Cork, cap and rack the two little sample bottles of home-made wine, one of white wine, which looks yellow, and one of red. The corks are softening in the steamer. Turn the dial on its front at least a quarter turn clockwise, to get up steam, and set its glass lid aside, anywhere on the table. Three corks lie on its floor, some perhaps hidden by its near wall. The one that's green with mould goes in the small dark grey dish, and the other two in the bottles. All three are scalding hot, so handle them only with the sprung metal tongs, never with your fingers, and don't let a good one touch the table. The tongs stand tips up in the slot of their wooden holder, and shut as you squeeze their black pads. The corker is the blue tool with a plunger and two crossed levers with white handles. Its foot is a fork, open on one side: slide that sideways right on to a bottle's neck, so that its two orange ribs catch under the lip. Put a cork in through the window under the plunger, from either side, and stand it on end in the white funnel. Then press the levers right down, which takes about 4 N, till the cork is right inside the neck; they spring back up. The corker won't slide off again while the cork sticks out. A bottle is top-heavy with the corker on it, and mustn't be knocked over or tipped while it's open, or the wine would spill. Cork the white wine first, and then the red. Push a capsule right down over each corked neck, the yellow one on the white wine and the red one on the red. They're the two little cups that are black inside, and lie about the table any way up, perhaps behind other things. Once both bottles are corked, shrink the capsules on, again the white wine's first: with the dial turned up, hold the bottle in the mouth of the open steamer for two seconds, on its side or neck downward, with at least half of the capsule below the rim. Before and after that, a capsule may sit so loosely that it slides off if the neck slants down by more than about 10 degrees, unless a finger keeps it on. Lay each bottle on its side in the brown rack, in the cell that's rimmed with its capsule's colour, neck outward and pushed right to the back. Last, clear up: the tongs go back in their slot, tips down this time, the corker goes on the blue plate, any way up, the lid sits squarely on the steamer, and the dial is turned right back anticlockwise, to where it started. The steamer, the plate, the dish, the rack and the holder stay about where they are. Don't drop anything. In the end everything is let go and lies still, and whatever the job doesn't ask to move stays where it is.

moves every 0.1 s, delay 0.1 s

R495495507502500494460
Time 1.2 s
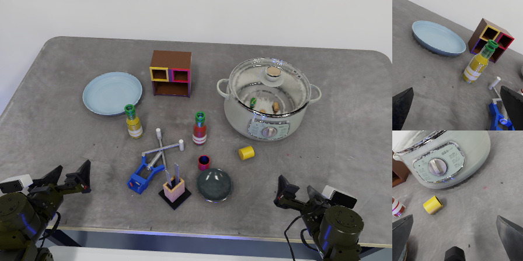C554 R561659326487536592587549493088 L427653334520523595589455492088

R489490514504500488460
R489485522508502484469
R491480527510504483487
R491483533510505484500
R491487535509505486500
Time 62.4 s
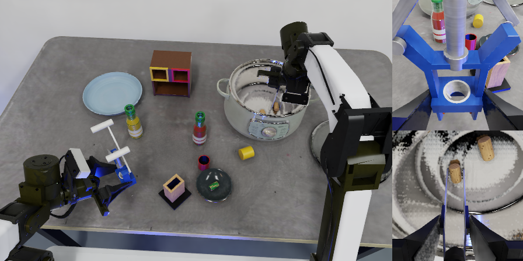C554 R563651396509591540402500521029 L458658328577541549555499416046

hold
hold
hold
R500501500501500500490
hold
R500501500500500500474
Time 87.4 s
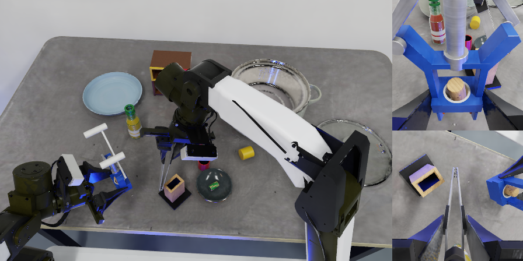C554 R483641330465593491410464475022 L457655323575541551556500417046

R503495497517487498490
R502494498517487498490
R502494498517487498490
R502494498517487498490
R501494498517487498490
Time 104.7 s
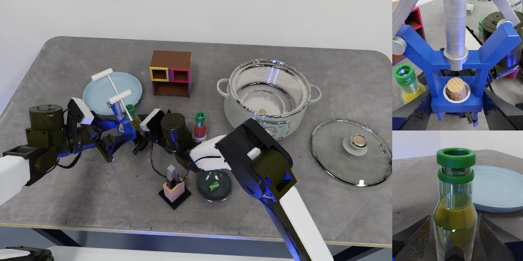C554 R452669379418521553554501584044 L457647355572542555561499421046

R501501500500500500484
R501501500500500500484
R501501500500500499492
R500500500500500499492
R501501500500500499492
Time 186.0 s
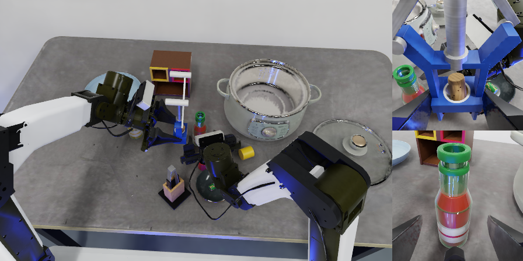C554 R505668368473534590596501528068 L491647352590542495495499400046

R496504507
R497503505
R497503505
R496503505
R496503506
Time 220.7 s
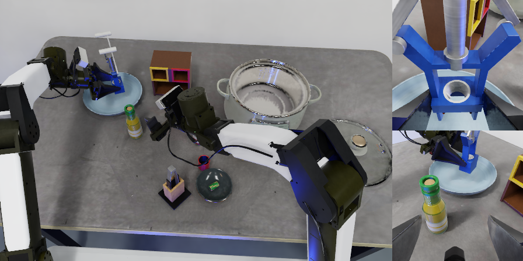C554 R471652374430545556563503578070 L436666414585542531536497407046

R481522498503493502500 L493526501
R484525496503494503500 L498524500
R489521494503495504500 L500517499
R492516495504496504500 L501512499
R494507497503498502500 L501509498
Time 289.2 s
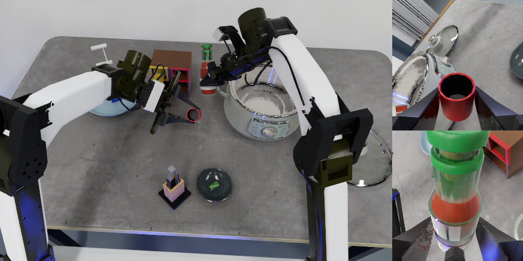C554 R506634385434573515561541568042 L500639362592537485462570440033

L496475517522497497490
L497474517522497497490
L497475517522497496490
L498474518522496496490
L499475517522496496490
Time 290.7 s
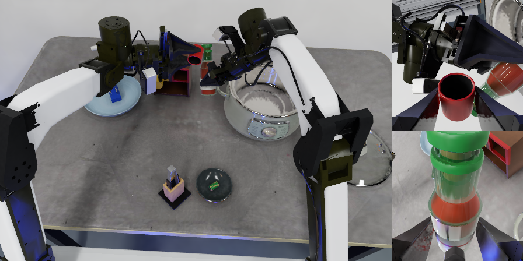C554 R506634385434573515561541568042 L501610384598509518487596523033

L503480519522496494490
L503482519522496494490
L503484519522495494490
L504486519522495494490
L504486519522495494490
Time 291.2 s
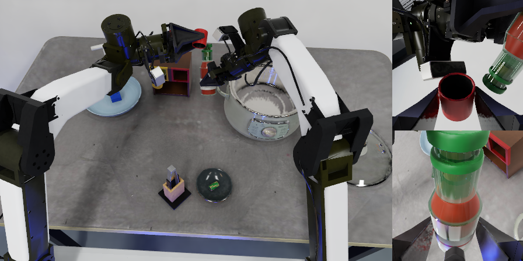C554 R506634385434573515561541568042 L504604393598493521495585552033

L505488519522496493490
L505490518522496493490
L505493516520496493490
L505494514518496494490
L504495512514496495490
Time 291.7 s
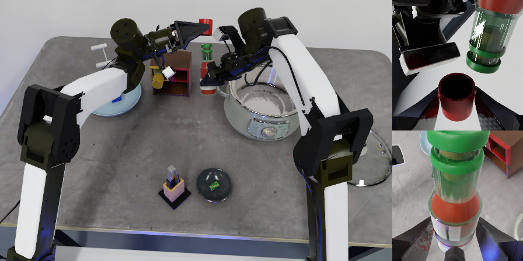C554 R506634385434573515561541568042 L507602401595477519501564577033

L502498507509496496490
L500501503506497496490
L500502501505497497490
L501503501504497497490
L501504501503497497490
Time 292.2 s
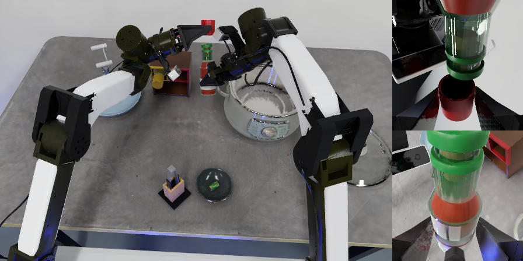C554 R506634385434573515561541568042 L509603402594471516502555584033

L500505502502497498490
L499502503501497498490
L499499504500497498490
L499499504499497498490
L499500504
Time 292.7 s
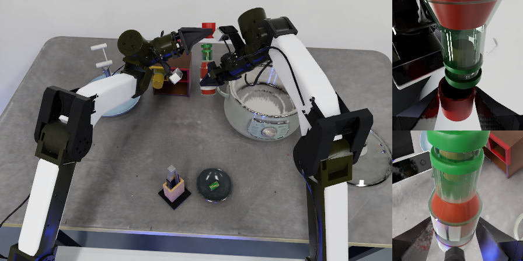C554 R506634385434573515561541568042 L509604401594469516503552585033

L499500504
L499499503
hold
hold
hold
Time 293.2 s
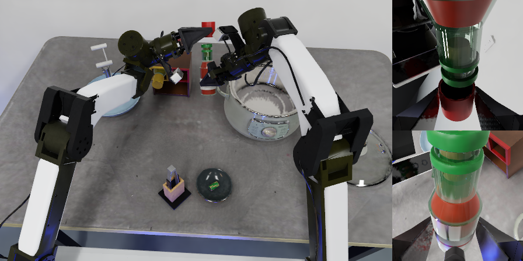C554 R506634385434573515561541568042 L509604402593468518501553585033

hold
L499503499
L498506498
L498505498
L497503498
L497503497499500500490
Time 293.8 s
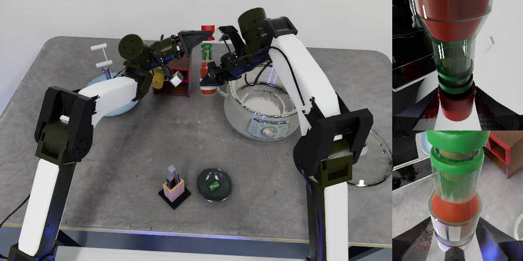C554 R506634385434573515561541568042 L509607402593468519501553585033

L497503497
L498499497
L498496498
L499496498
L499496498
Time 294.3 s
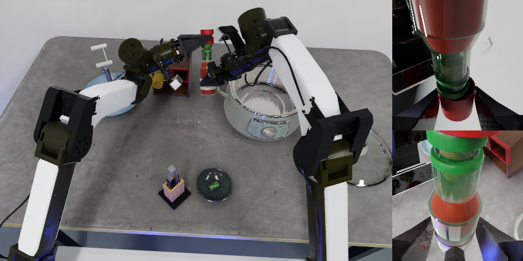C554 R506634385434573515561541568042 L508609401593469519501554584033

L499496498
L499496498
L499497499
hold
hold
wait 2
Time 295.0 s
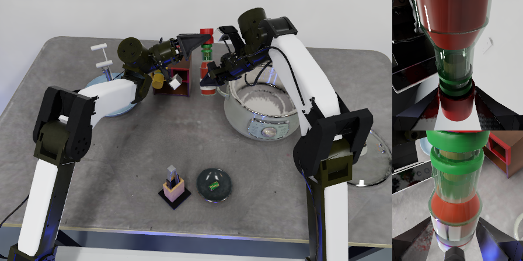C554 R506634385434573515561541568042 L508608401593469519501554584033

hold
L500500500499501500490
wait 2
L500502498
L500505497
L500506497
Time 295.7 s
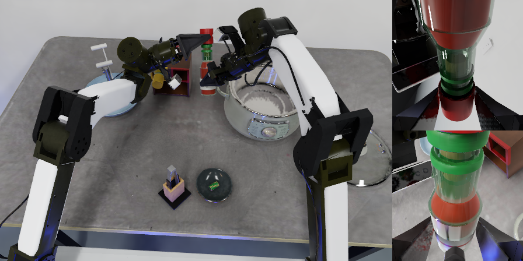C554 R506634385434573515561541568042 L508608401593469518502555584033

L501506496
L501507495
L500506496
L500506497
L500506496
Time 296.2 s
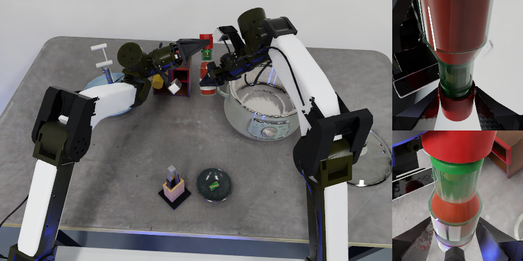C554 R506634385434573515560541569042 L508611399593469518502555584033

L500506497
L500506497
L500507496
L500506496
L500505496
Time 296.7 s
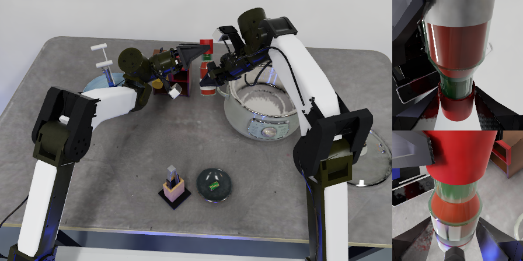C554 R506634385434573515560541569042 L508614397593469518502555583033

L500506496
L500505497
L501506496
L501508495
L501508495
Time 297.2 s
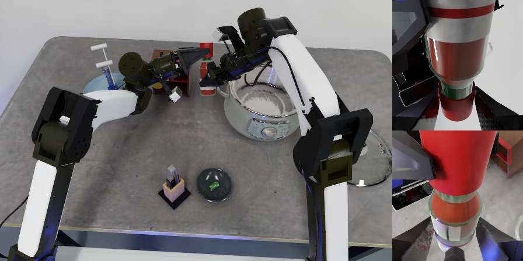C554 R506634385433573515560541568042 L508615396593468519502555583033

L501508495
L501510494
R500500502 L501511494
R501499503 L500500500500500500490
R501499503 L500500500
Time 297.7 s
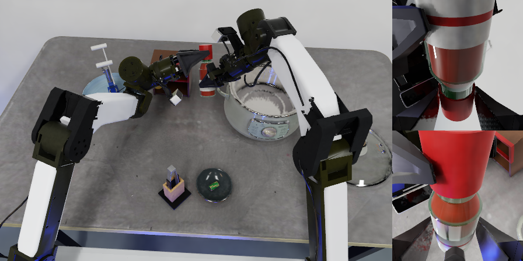C554 R506635384434574514560541569042 L508616395592467521501555583033

R501499503
R501499502 L500502499
L500502499
L500503498
L500503498
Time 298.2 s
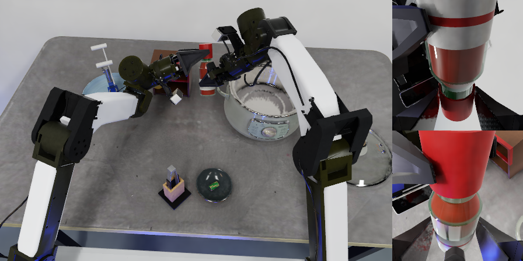C554 R506634385433573515560541569042 L508615396592467521501555584033

L500503498
L500503498500500500523
L500502499500500500523
L500500500500500500515
R494503492498498500490 L500498502
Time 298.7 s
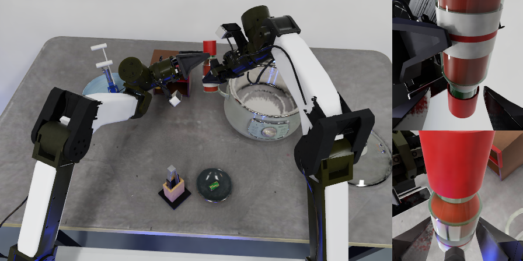C554 R508634387434573518562539568042 L508617394593468519502555584054

R493503491498498500490 L500498502
R496502494 L500498502
R499499498 L500498502
R500499498 L500498502
R500498499
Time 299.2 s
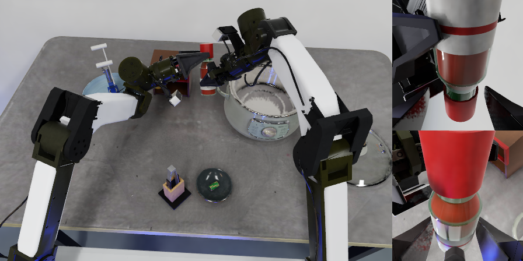C554 R506635385434574516561540568042 L508616395592468520501555584055

hold
hold
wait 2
L490504497
L480509495
R507502503505497496490 L473511492
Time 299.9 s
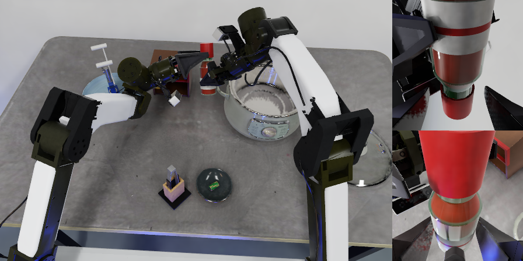C554 R506634385434573516561540568042 L506617395592467521501555584055

R515504505511494491490 L473509490
R521506508514493486490 L485504491
R523506508515492484490 L495501494
R522505508515492484490 L500501496
R522503508515491484490 L501501496
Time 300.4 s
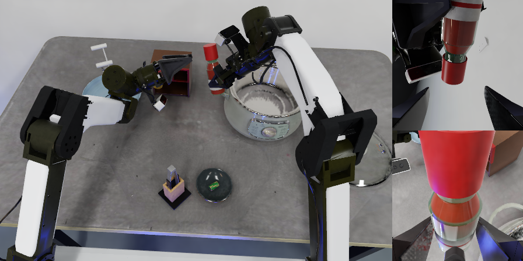C554 R513636387444580521558520579042 L497620394592467522500554584055

R522503508514491484490 L501501496
R523505508513491483490 L501501497
R523506507511491483490 L501500498
R523506507511490482490
R523505507510490482490
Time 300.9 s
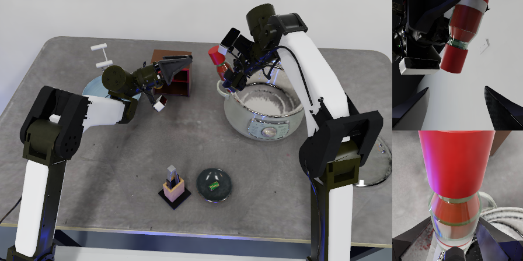C554 R522637390460587530547491588042 L497620393592467521501555584055

R523504507510490482490
R524504507509490481490
R524504508509490481490
R524504508508490481490
R524504508507489481490
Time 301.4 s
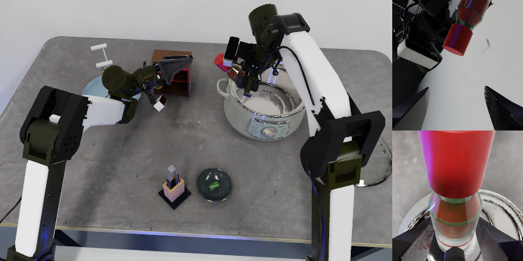C554 R531639393478591536526470592042 L497620393592467521501555584055

R524504508506489480490
R524504508506490480490
R523505508505490480490
R524506508504490480490
R525505508503490479490
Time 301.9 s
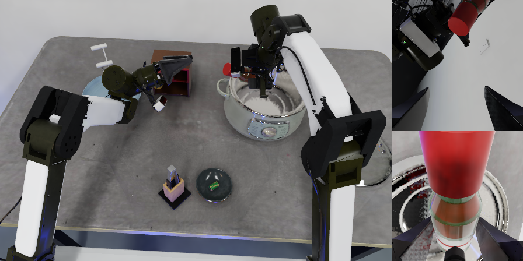C554 R541640396496591541499459591042 L497620393592467521501555584055

R525506508502490479490
R525506508501490479490
R525506508501491479490
R525506507500491478490
R525505507500491478490
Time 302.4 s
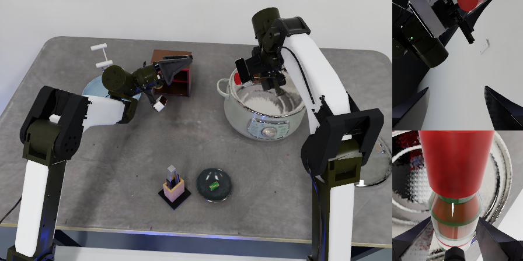C554 R551641399516588544469462587042 L497620393592467521501555584055

R525507507499491478490
R526509507498491477490
R519516505498495483490
R512521502499498490490
R507521501499500494490
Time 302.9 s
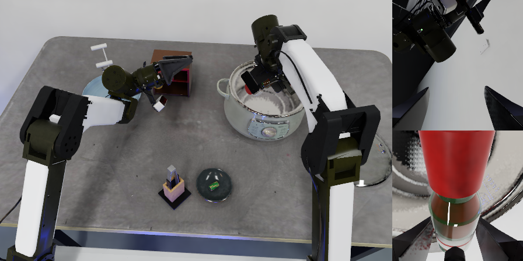C554 R558646401530585544452473583042 L497620393592467521501555584055

R507510501500501495490
R507506501502501496490
R507509499501501496490
R506508499500501496490
R506505500501502497490
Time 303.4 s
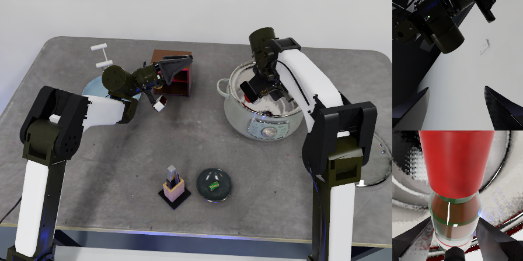C554 R558653401530584544450475583042 L497620393592467521501555584055

R506506500501502497490
R506507499500502497490
R506506499500502497490
R505504499500502497490
R505502498500502497490
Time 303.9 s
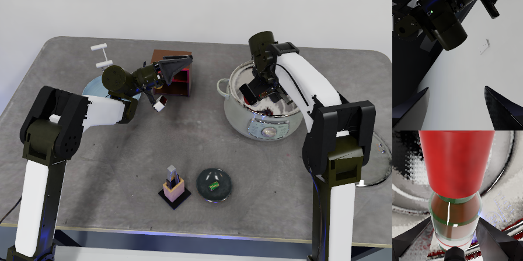C554 R558656401530584545450474583042 L497620393592467521501555584055

R505501498500501497490
R506501498500501496490
R505500499500502497490
R505499499500502497490
R505499499500501497490
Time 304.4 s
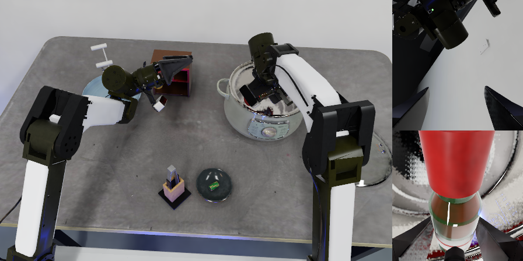C554 R558656401531584544450475583042 L497620393592467521501555584055

R503499499
hold
hold
hold
hold
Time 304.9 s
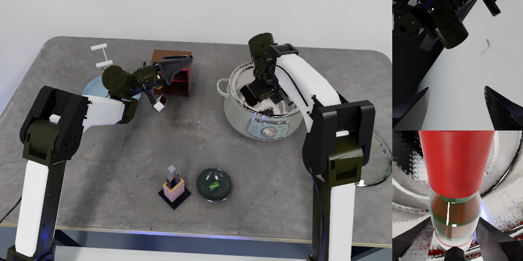C554 R559656401533583544450476583042 L497620393592467521501555584055

hold
hold
hold
hold
hold
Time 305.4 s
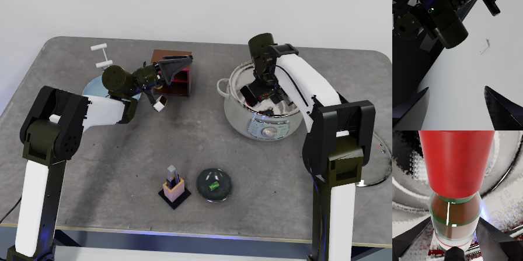C554 R559656401534583544450476583042 L497620393592467521501555584055

hold
hold
hold
hold
hold
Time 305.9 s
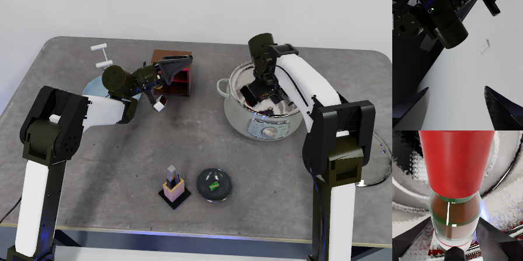C554 R559656401534583544450476583042 L497620393592467521501555584055

hold
hold
hold
hold
hold
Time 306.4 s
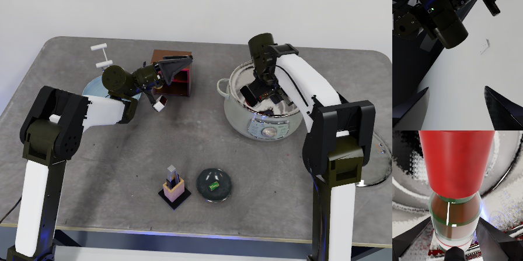C554 R559656401534583544450476583042 L497620393592467521501555584055

hold
hold
hold
hold
hold
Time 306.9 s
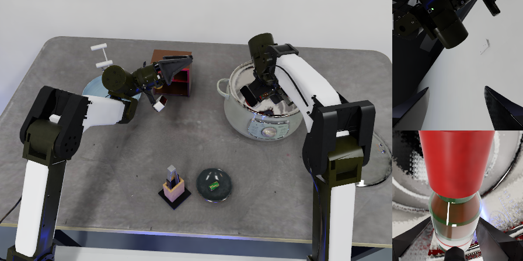C554 R559656401534583544450476583042 L497620393592467521501555584055

hold
R500486500 L504501497493502502513
R500471501 L509501493485503504513
R496464499504501504490 L512501492481505505506
R493470495506502507490 L512502493480505505500
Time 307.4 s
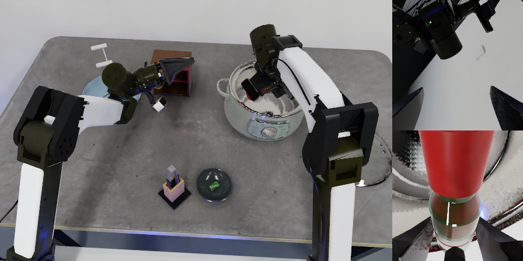C554 R559648402533582546450474583042 L499620391594473521501563577067

R489482492509502512490 L510505494481504505500
R487489493513502515490 L508504495483504505500
R485492495515502516490 L508503495484504504500
R483491498516501517490 L508504495485503504500
R483489498516501518490 L509504494485503504500
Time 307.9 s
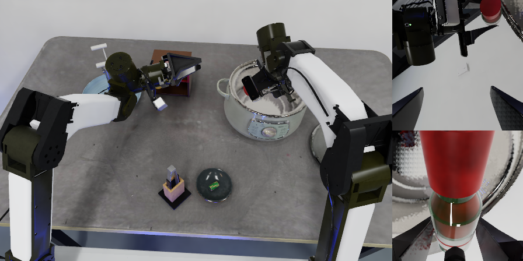C554 R555641397521578558458453578042 L503620388597486521499582558067

R483488499516501519490 L509503494485503504500
R483487498516500519490 L508502495485503504500
R482486498516499519490 L507501495485503504500
R482485498516498519490 L508500494485503504500
R482484498516498519490 L508500494486503504500
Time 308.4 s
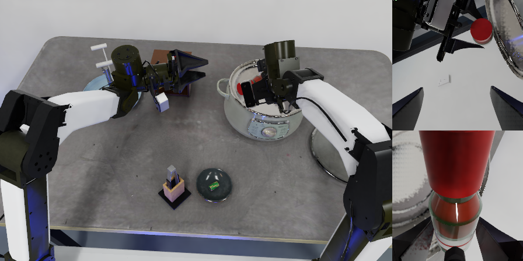C554 R548638393503564577475426563042 L507622384598500519494594535067

R482484497516497520490 L508500494486503504500
R481483497516496520490 L508500494485503504500
R481482497516495520490 L508499494485504504500
R481481496516495520490 L508499493486504504500
R481480495515494519490 L508499493486503504500
